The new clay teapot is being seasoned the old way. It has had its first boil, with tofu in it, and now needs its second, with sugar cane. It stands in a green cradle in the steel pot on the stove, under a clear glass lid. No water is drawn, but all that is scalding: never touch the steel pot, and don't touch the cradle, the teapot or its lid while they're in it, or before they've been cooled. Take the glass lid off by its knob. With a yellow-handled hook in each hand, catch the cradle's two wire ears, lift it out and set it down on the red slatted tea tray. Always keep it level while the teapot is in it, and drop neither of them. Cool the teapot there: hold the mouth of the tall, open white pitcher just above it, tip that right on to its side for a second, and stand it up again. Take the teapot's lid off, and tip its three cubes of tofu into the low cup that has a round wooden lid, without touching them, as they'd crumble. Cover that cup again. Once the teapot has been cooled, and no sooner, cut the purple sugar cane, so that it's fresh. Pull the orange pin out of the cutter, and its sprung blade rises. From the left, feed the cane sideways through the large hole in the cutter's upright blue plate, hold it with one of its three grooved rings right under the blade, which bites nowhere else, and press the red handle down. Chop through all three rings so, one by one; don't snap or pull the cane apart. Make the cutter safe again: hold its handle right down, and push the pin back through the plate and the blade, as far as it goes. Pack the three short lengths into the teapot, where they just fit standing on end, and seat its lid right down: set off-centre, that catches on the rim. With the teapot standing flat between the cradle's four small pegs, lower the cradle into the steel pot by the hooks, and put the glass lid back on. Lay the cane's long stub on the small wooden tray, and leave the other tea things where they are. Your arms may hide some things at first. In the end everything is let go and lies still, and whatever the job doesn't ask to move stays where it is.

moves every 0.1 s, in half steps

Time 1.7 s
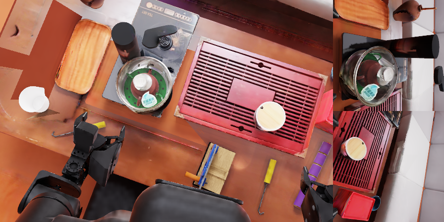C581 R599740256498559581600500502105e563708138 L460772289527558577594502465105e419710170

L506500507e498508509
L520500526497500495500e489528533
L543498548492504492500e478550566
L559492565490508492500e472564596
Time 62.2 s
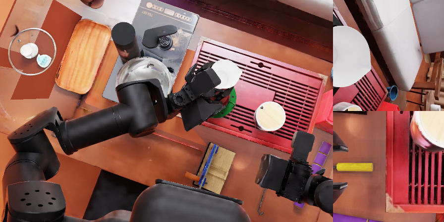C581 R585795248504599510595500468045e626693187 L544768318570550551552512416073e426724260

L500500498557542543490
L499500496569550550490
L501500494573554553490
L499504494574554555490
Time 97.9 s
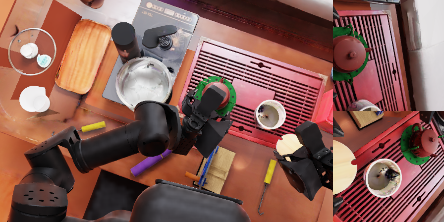C581 R589777269473587542584500554085e633669191 L536778301541572556581500442103e434732249

hold
hold
L509508512500500500460
L515514521500500500460
L515514523500500500460
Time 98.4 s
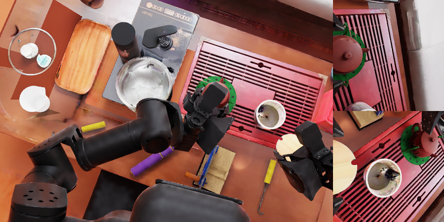C581 R589777269473587542584500554085e633669191 L538780304540572556581500442069e436732250

L509508512500500500460
L508506510500500500473
L510506510500500500485
L509506512
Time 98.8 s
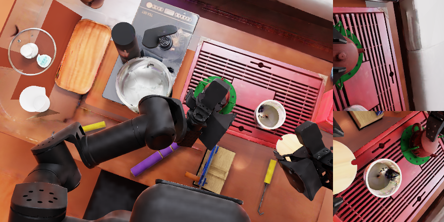C581 R589777269473587542584500554085e633669191 L540782307540572557581500442037e438732252

L508506510
L508506508e504492518
L510504508e504492518
L506506509
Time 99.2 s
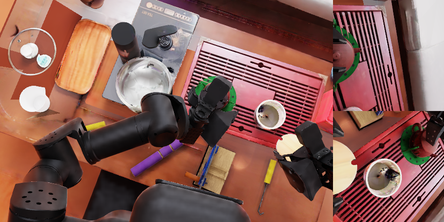C581 R589777269473587542584500554085e633669191 L541783309540572557582500442036e439731254

L505504505
L504500501
hold
hold
hold
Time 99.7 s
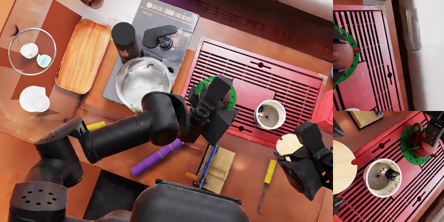C581 R589777269473587542584500554085e633669191 L541783309540572557582500442036e440730254

L502500500500500500463
L502500500500500500463
L500500500500500500476
L500502498500500500489
